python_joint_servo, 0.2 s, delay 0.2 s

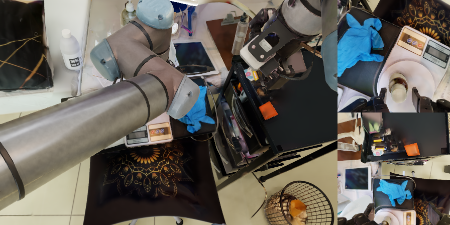R joints 77 -115 108 -97 -84 -106, 401 -237 360, 25 5 -97, -97 -7 -25, 87. L joints 43 -74 100 -118 -85 -77, 508 -15 143, 10 3 -99, -50 87 -2, 46. Camera 73 -1 752, 49 -8 -87, -9 -100 4
right.servo_j([1.337, -1.999, 1.885, -1.695, -1.475, -1.856])
right.gripper.move(0.087)
left.servo_j([0.747, -1.297, 1.744, -2.059, -1.489, -1.338])
left.gripper.move(0.046)

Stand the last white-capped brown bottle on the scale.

right.gripper.move(0.088)
left.servo_j([0.759, -1.355, 1.688, -1.951, -1.488, -1.327])
